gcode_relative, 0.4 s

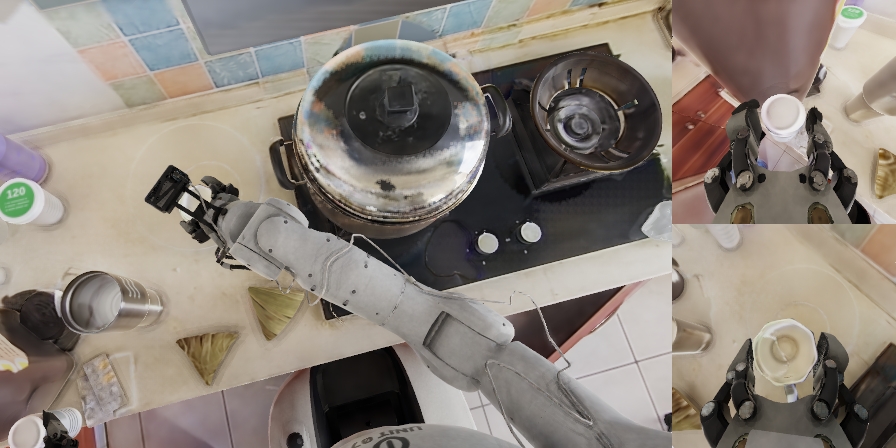R 520 217 106, 54 55 -63, 72 -70 0, 81. L 202 522 140, 75 51 -42, 57 -82 0, 59. Camera 248 24 863, 23 -6 -97, -24 -97 0

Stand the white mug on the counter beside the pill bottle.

T1 G91 G1 X12.0 Y10.2 Z-24.4 A-0.5 B0.4 C-0.7 S104.2
T2 G91 G1 X0.0 Y0.0 Z0.0 A0.0 B0.0 C0.0 S34.6
